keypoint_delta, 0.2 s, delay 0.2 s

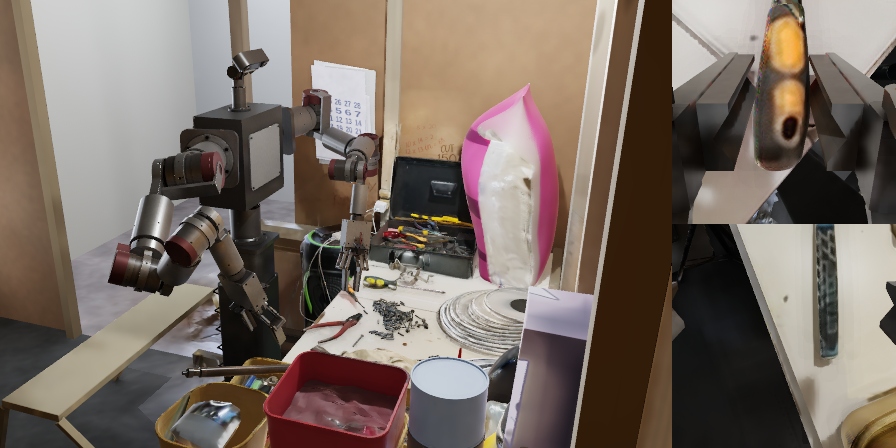R -157 738 1280, 27 91 32, 76 0 -64, 81. L 44 835 1740, -10 93 -34, -91 -23 -35, 25. Camera 881, 0 34 94, 100 0 0

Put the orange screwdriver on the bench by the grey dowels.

R500500500497500503504500497 L499505500523506508478495491
